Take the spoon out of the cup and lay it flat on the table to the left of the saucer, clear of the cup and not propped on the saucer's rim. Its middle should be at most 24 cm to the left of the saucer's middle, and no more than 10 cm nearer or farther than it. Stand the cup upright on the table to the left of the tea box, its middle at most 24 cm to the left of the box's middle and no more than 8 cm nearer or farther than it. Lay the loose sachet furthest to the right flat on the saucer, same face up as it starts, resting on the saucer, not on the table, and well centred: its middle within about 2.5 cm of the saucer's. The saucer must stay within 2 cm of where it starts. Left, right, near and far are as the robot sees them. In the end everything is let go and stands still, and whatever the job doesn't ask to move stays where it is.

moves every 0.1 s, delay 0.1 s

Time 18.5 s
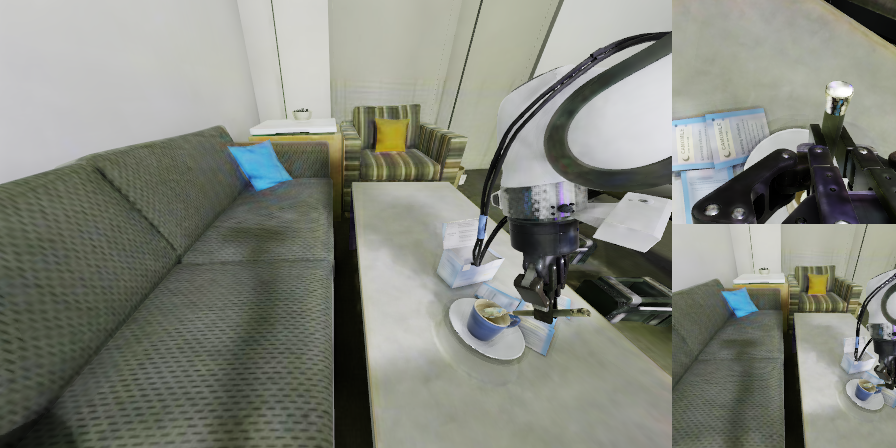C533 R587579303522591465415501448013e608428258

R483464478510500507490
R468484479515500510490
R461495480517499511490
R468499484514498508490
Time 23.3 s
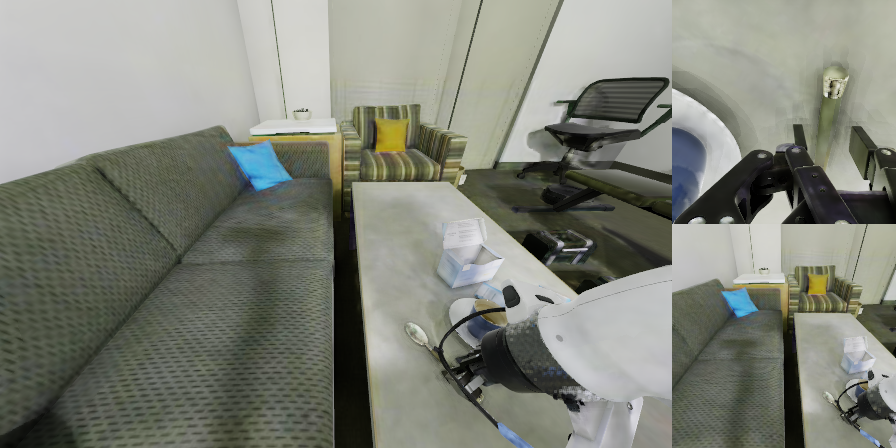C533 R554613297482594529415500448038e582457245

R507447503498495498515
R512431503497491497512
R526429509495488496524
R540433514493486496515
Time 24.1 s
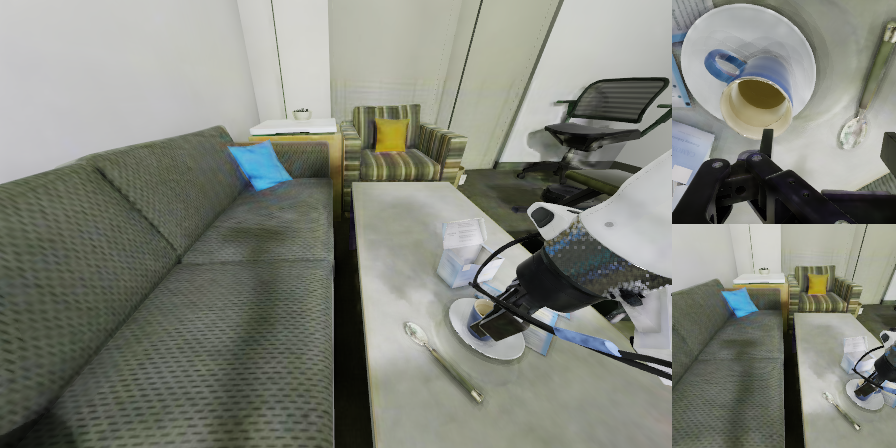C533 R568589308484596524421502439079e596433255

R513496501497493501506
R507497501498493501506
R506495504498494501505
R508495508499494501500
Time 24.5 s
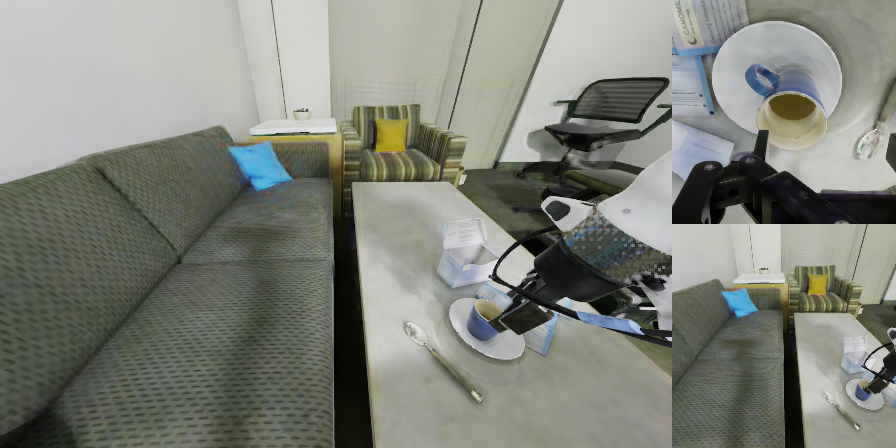C533 R575589310484596521423501436085e605432258

R508494509499495501500
R505494508500495501500
R504495508500495501500
R503495507500495501500
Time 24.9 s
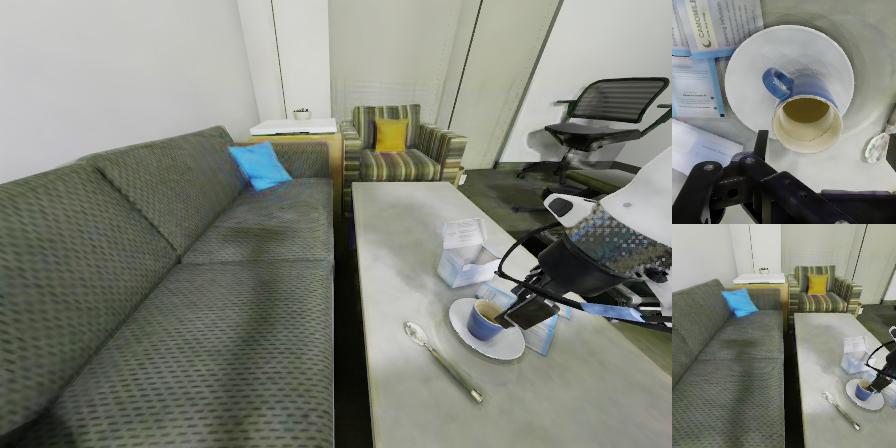C533 R578589311484597520424500435085e610432259

R503495507500495501500
R503495507500495501500
R502495506500495501500
R500495505500496501500
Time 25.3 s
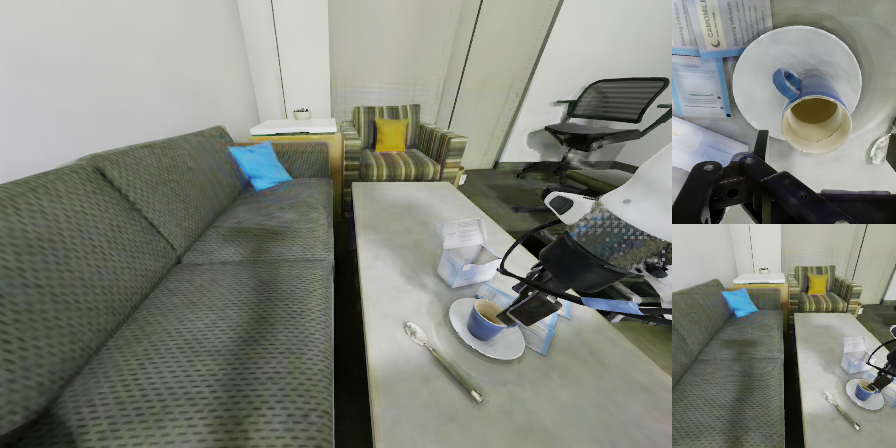C533 R580589313484597519424500435085e612432260

R499496503500496501500
R498496503500496501500
R497496502500496501500
R497495503501496501500
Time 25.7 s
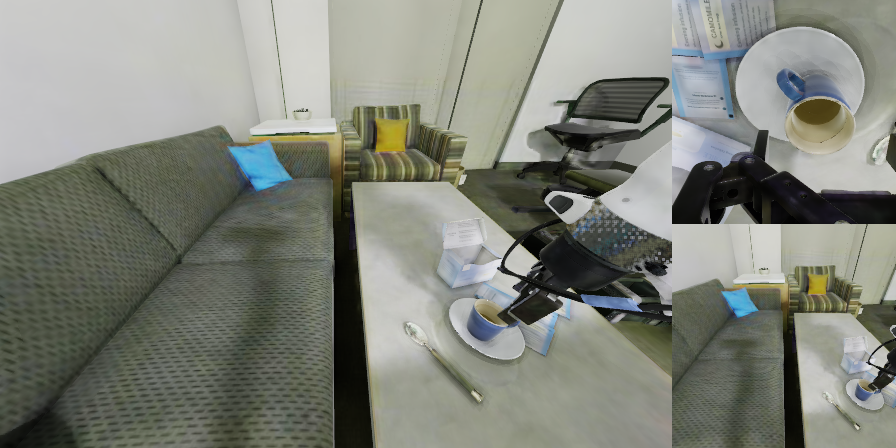C533 R580589313484597519425500434085e613432260

R499496503501497501500
R500497502
R500498501
hold
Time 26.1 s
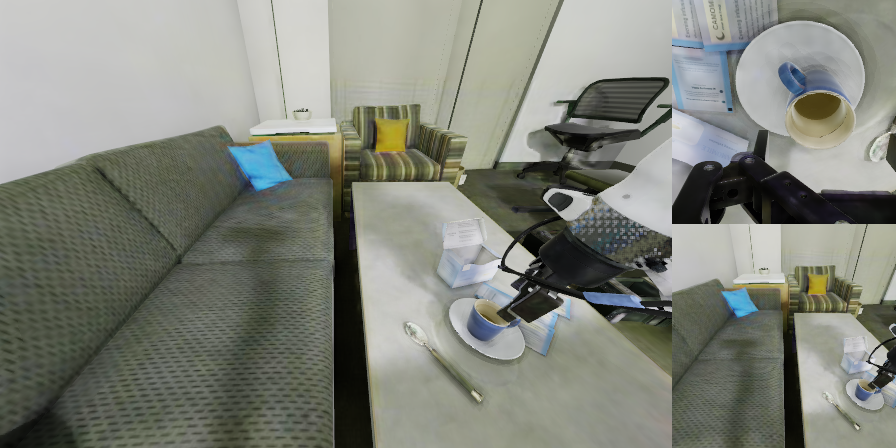C533 R580588314483597519427500432085e615432261

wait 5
R498513502
R496526504
R493537507
R491546509
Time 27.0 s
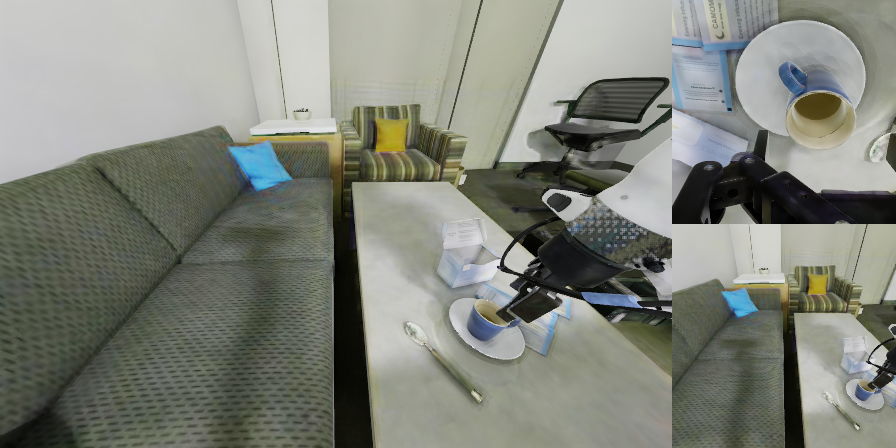C533 R579590314483597518427500432085e615433261

R491544509500500500494
R492539510501500501494
R494528509501501501494
R496519508
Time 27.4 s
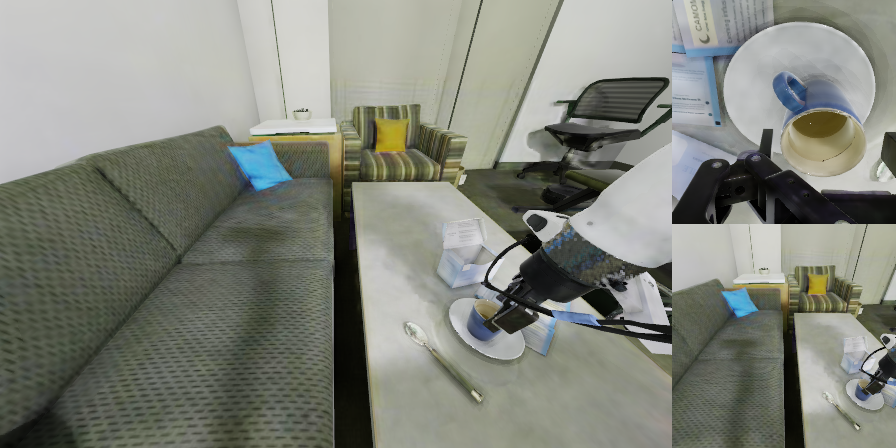C533 R578599315483597518427500431079e615442261

R498513506
R499509505
R500508503
R500507502
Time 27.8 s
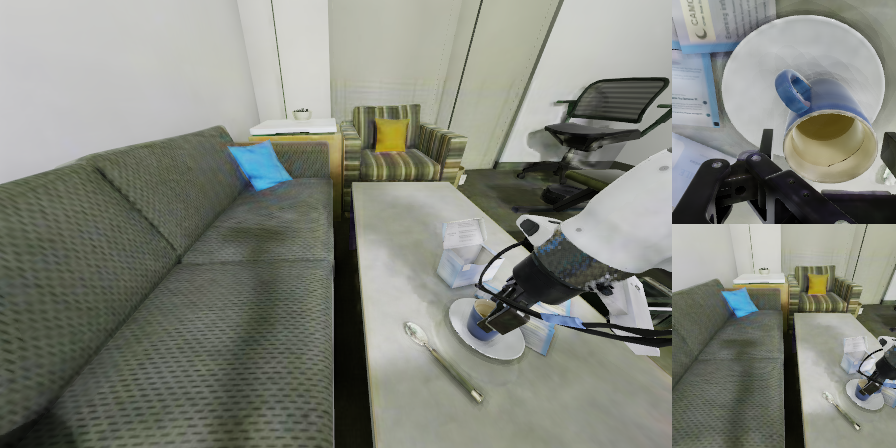C533 R577602316483597519427500431079e615445261

R500506500500501500460
R500503499500500500460
R499501500500500500460
R499499500500500500460
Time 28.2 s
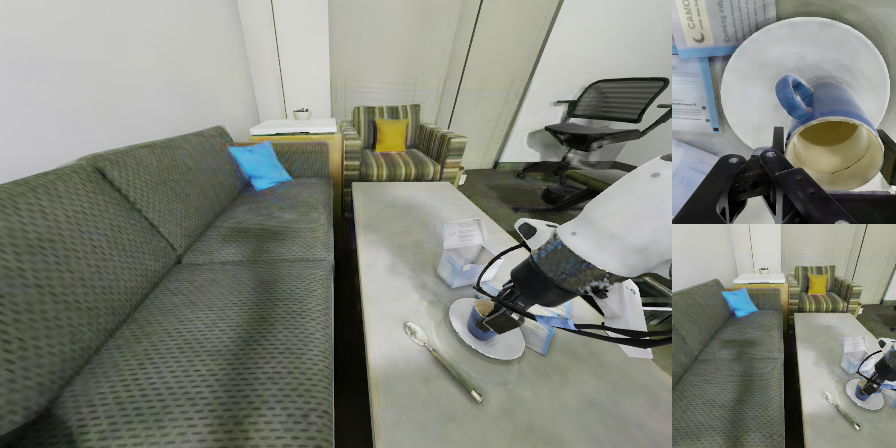C533 R577603317483597519427500432064e615447261

R499499500500500500460
R499498500500500500460
R498485501500501500460
R496472503
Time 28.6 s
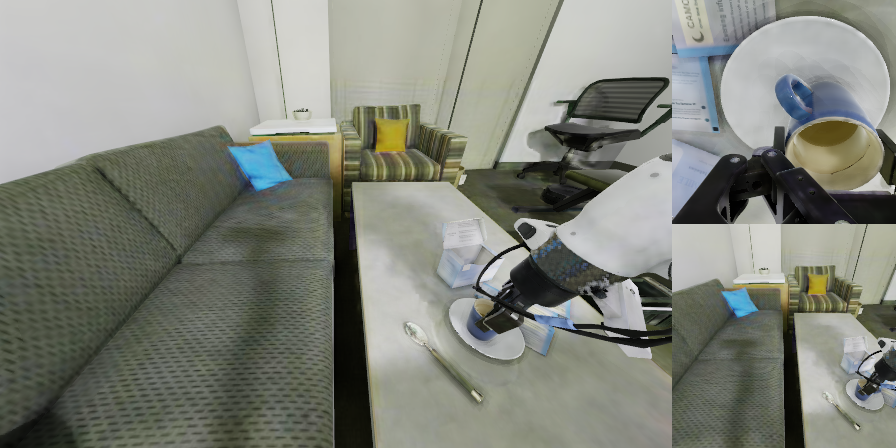C533 R577603317482597519427500432064e615447261

R487468512500508500490
R478466520499513499490
R479471516499514499490
R473480519499516499490
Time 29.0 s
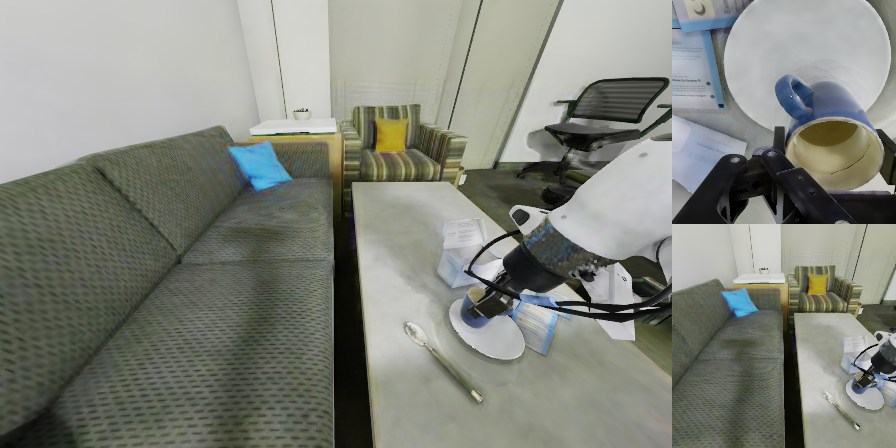C533 R573598322483596521422499437064e613444261

R471488523499519499490
R473494525499519498490
R470497530500520498490
R468501533501521499490
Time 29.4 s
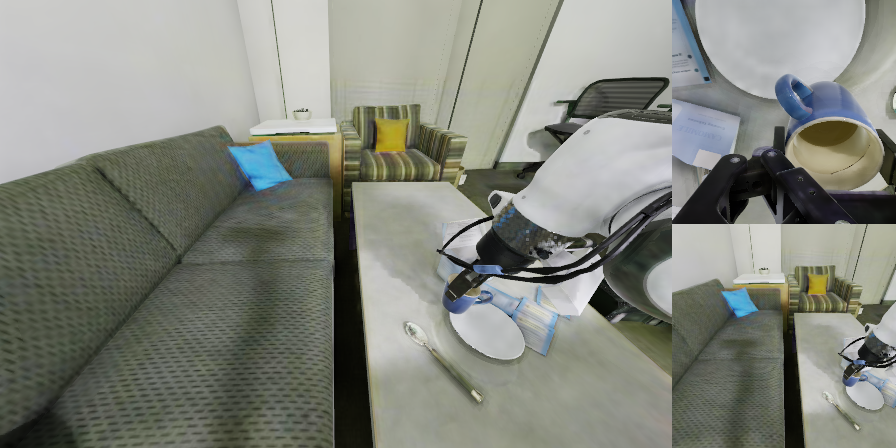C533 R564594327486597521413498450064e606443259

R472503533502520499490
R475510532502518499490
R479514530502516498490
R482515528503514498490
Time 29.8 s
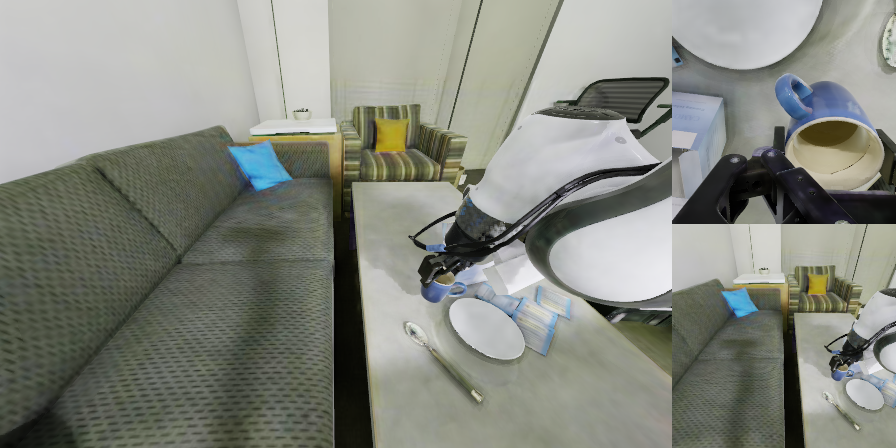C533 R555595334490597522406498466064e600448256

R488518523503510498490
R491518518503507499490
R495517515503505499490
R498514513503504499490
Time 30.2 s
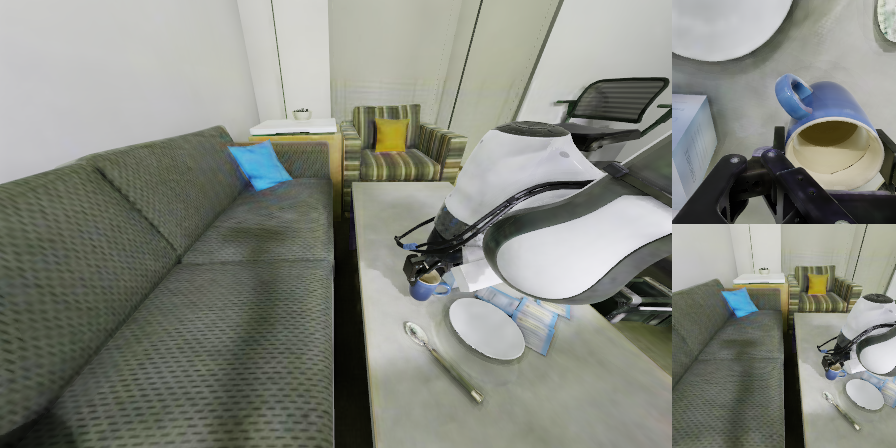C533 R551599338492597522403498474064e597457254

R498511511503504499490
R497506510503503499490
R497505508502503499490
R497506507502502498490
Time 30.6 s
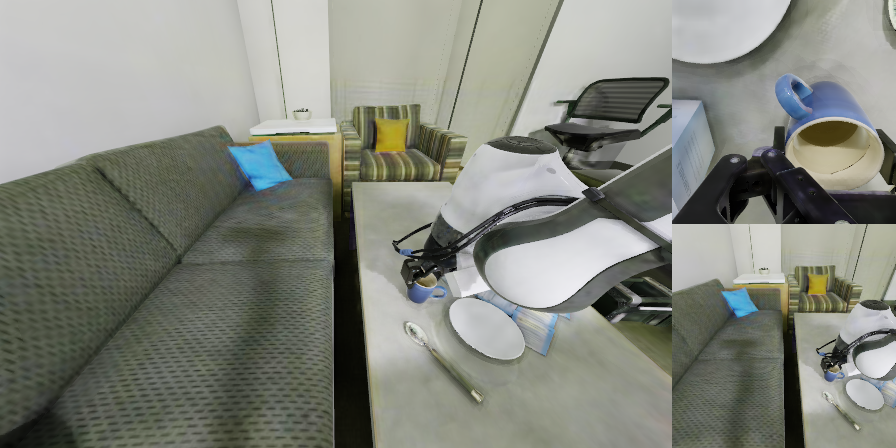C533 R551603340492597523403498476064e597463253

R498507506502502498490
R498505506502502499490
R498502505502502499490
R499500505502502499490
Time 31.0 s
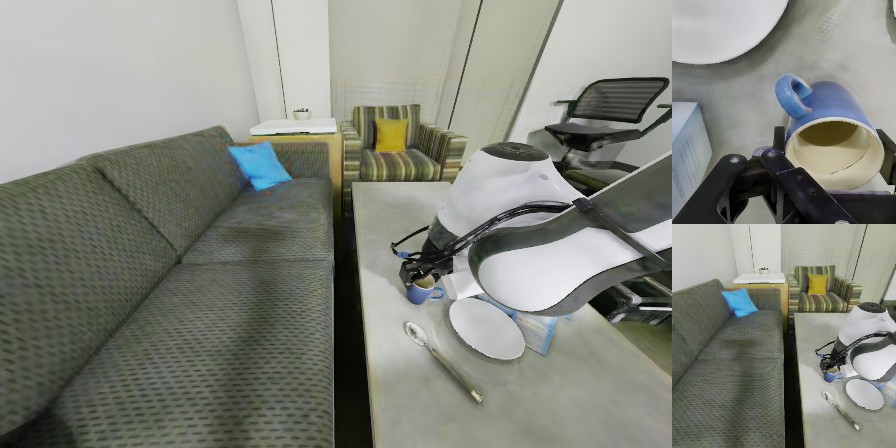C533 R551605340493597523403499476064e597466252

R499500503
R500501502
R500500502
R500500502
hold
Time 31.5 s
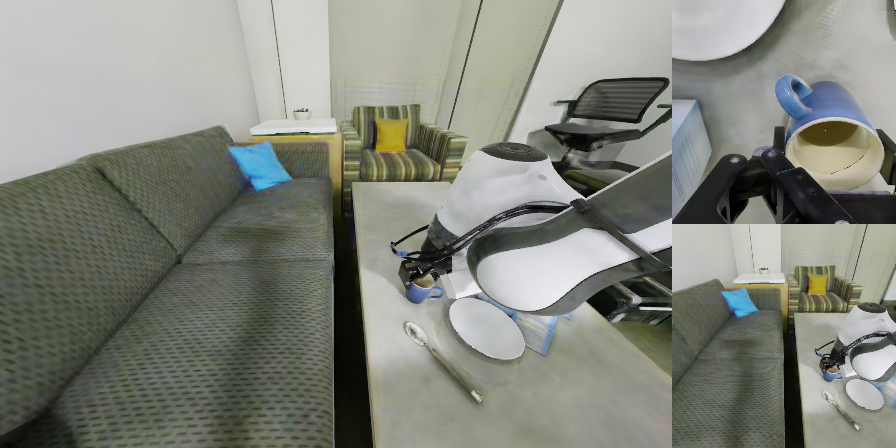C533 R550605341493597524403499476064e597466251

R500500502501501499518
R500500501501501499518
R501500501500500499518
R501500501500500499511
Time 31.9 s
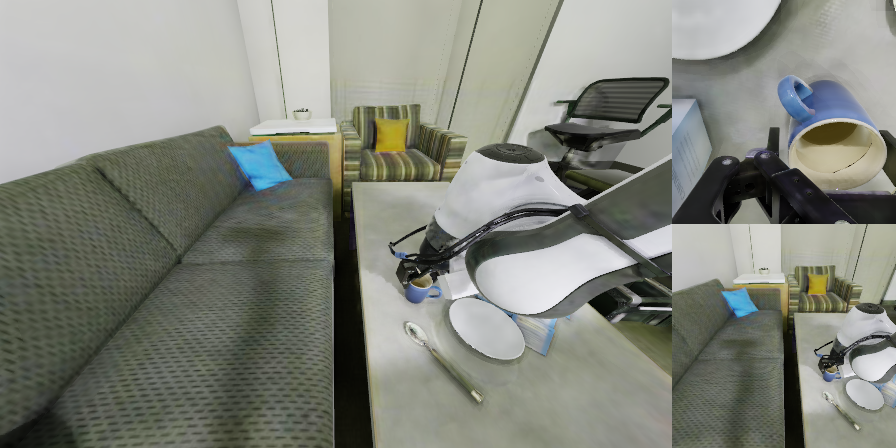C533 R550605341494597525403500478075e596467251

R503483496
R504466491
R516459488499504500500
R529456485497508501500
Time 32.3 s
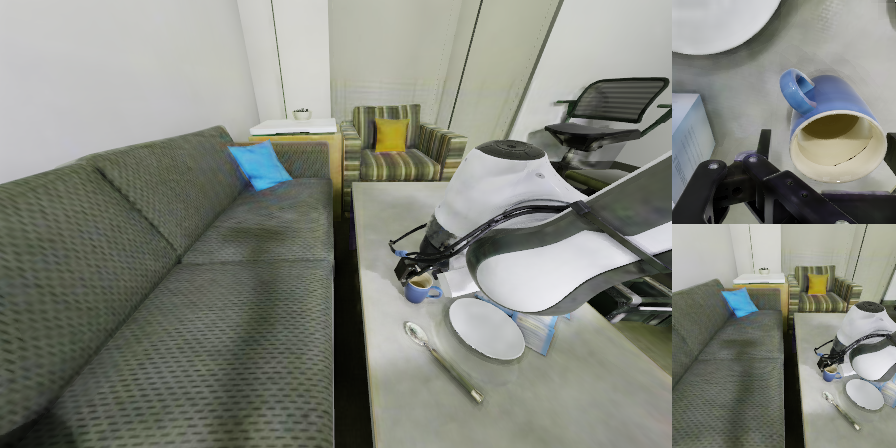C533 R550603342495596526402500478081e596464252

R538460482495511501500
R547468481494513502500
R551475480494515503500
R553480480494516503500
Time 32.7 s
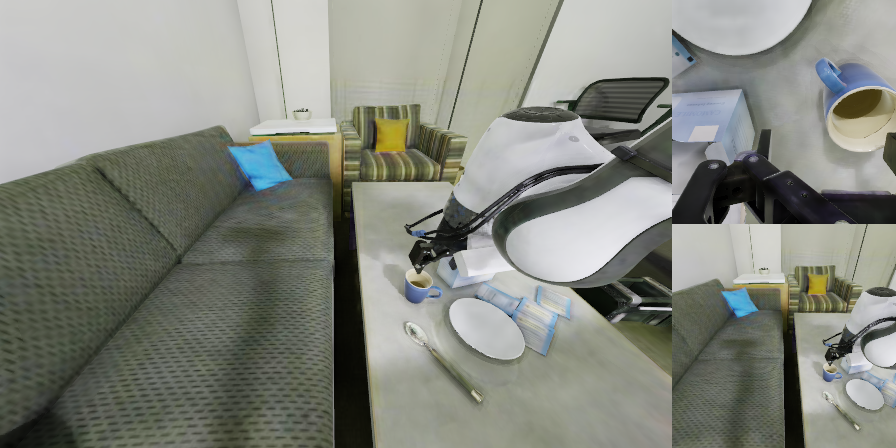C533 R560594342498597524401500489081e597451255

R540484481495512503500
R538486482496512503500
R537486483496513503500
R541486484495515504500
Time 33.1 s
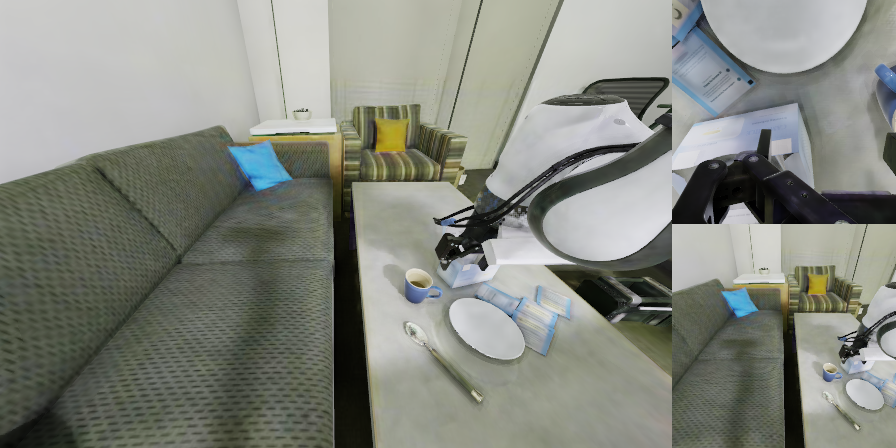C533 R574592340500598520400500504081e602444258

R533486486496512504500
R536488487496513504500
R536490486496514504500
R539492485495515504500
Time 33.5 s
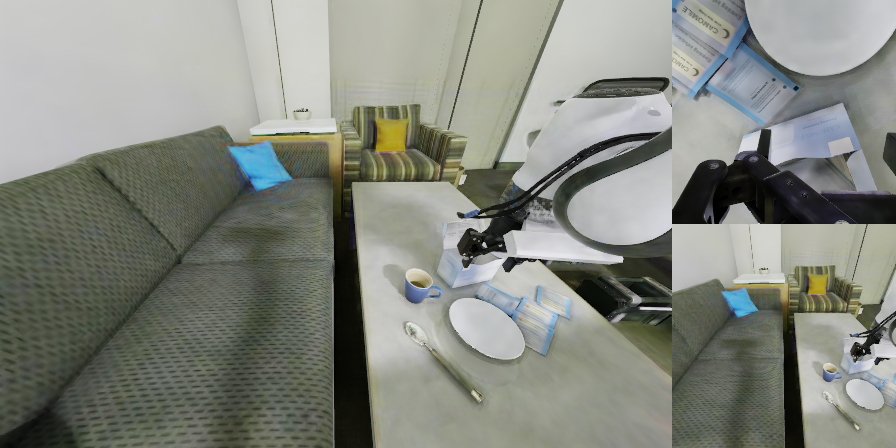C533 R587592340502599517402499518081e607441259

R530492486496512504500
R531494486496512504500
R532496486495512504500
R536498485495514504500
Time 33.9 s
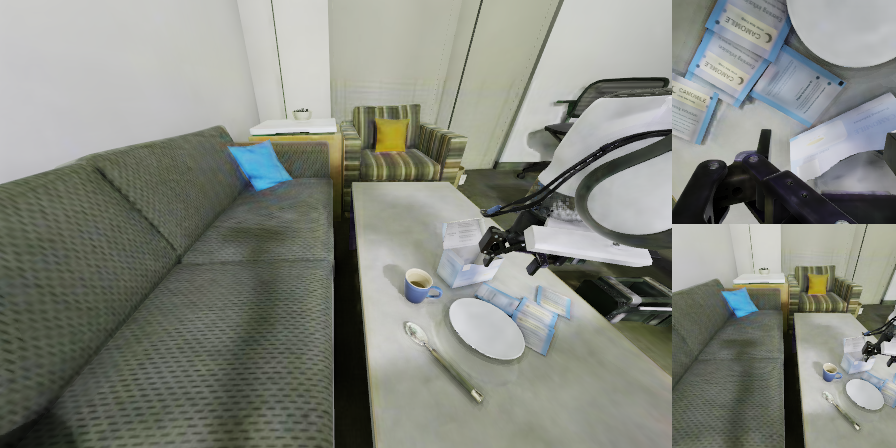C533 R599592339503599514405498532081e612440261

R529498486495511504500
R530500487495511504500
R530503487495512504500
R533506487495514504500
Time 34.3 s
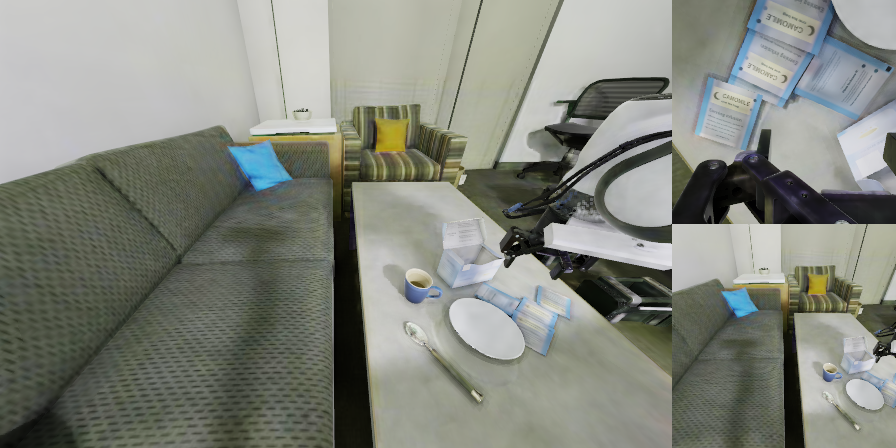C533 R611594338504599510410499543081e618440262

R526507488495511504500
R528510490495512504500
R529512492496513505500
R529513495496513505500
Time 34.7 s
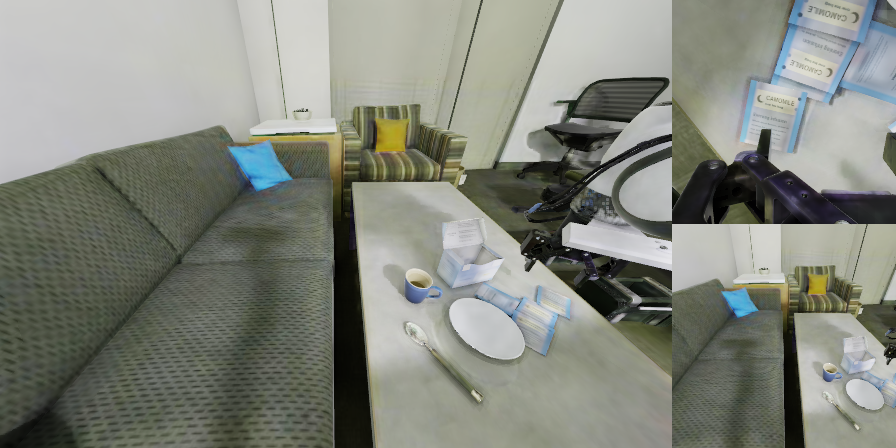C533 R623596335504600506416500555081e624441262

R523512497497511505500
R516514498497509504494
R509515499498508504494
R504516499498507504500
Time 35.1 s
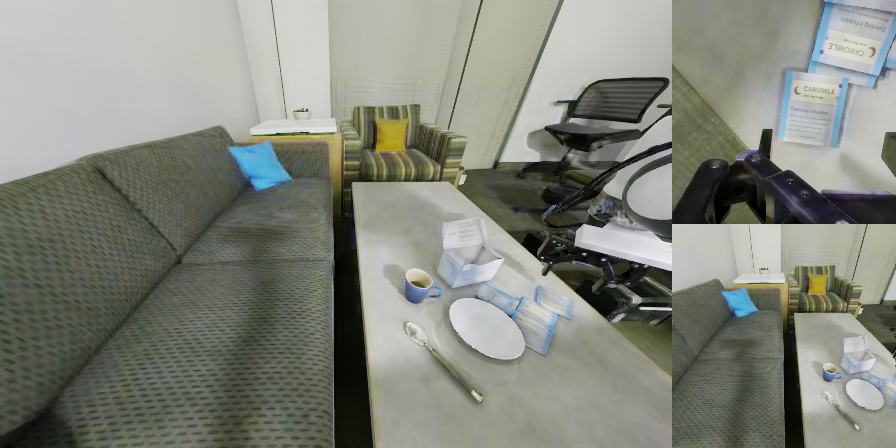C533 R633600334504600502423501564078e629444262

R502515499498506504500
R501512499499505504500
R498511500499504504500
R496510500499503504500
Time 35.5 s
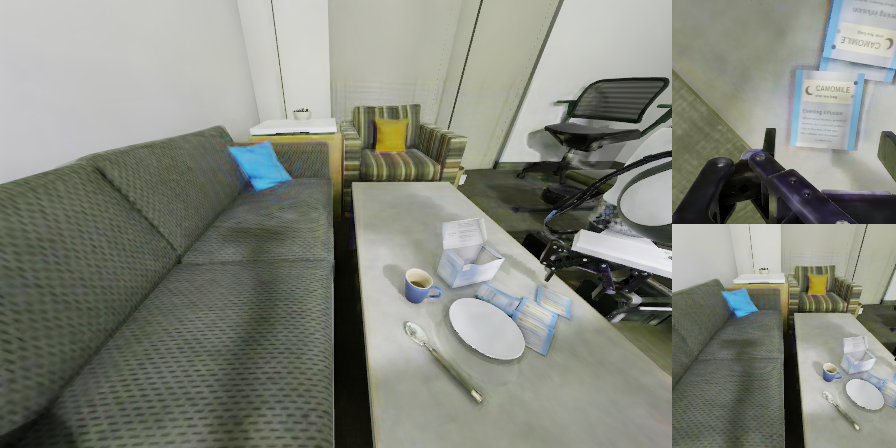C533 R636604334503600501427502568075e630449262

R494510500499503503500
R493510500499502503500
R493510500499502503500
R493507500500502503500
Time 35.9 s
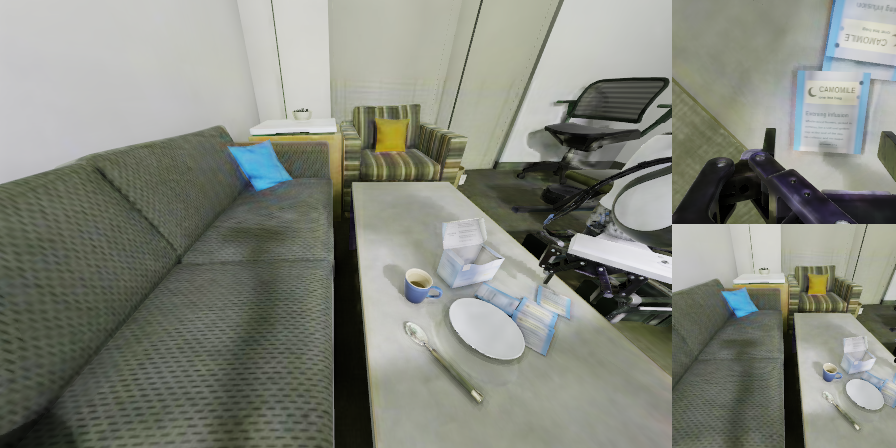C533 R636607334503600500428502570075e631452262

R493504500500501503500
R493502500500501503500
R493500500500501503500
R493500499500501503500
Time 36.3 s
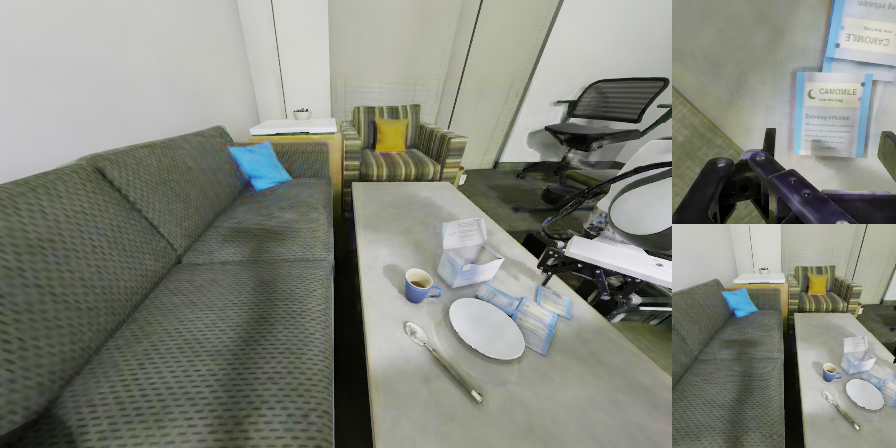C533 R636608334503600500429502570075e631454261

R493500499500500503500
R494500498
R497500498
hold
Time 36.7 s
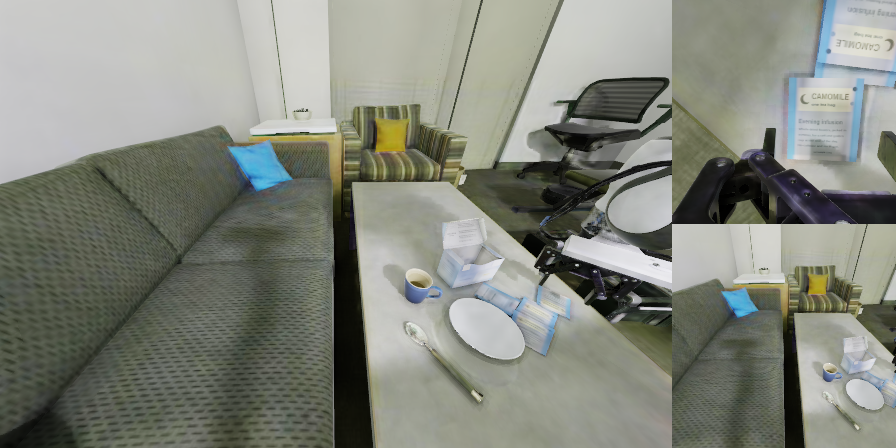C533 R635608334501600500429500571075e631454261

hold
hold
hold
hold
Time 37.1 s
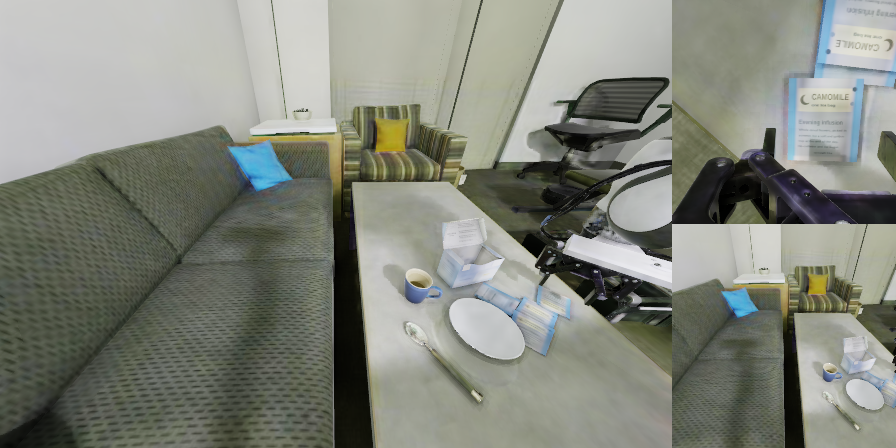C533 R635608334500600500430500571075e632454261

hold
hold
hold
hold
